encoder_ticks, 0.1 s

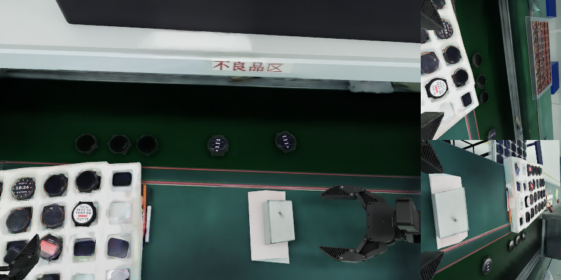R joints 13 -65 17 -91 -32 -21 60, 316 -242 89, 9 87 -48, 99 -11 0, 105. L joints 55 8 45 -159 24 49 -34, 266 331 198, 78 -22 -59, -25 -97 3, 108. Camera 167 -27 878, 38 1 -93, 4 -100 0
2199,1314,2245,1011,1689,1805,2732,105,2670,2133,2560,235,2318,2604,1659,108

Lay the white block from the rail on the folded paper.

2208,1304,2238,1010,1684,1801,2735,104,2670,2133,2560,235,2318,2604,1659,108
